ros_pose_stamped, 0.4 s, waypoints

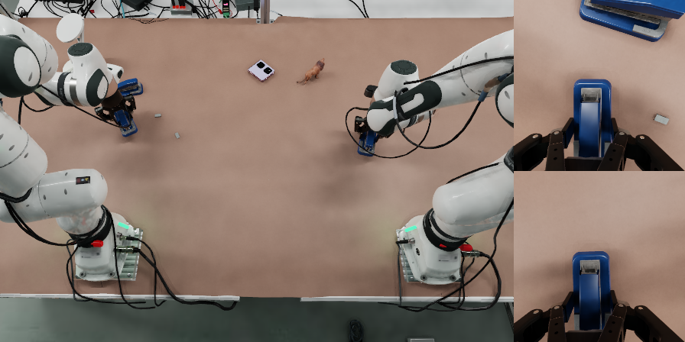R 347 -371 53, -4 -1 -100, -25 -97 2, 55. L 423 538 52, -3 -1 -100, 48 -88 -1, 55. Camera -286 19 1137, 42 1 -91, 1 -100 -1
right_pose: {position: {x: 0.3468, y: -0.3713, z: 0.0527}, orientation: {x: 0.992, y: -0.126, z: -0.021, w: 0.009}}
right_gripper: {position: 0.0548}
left_pose: {position: {x: 0.4232, y: 0.5376, z: 0.0521}, orientation: {x: 0.969, y: 0.247, z: -0.014, w: 0.000}}
left_gripper: {position: 0.0547}

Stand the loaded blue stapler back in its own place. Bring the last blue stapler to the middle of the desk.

right_pose: {position: {x: 0.3338, y: -0.5342, z: 0.0637}, orientation: {x: 0.991, y: -0.131, z: -0.001, w: 0.001}}
right_gripper: {position: 0.0147}
left_pose: {position: {x: 0.4227, y: 0.3727, z: 0.0630}, orientation: {x: 0.975, y: 0.221, z: -0.001, w: 0.001}}
left_gripper: {position: 0.0140}
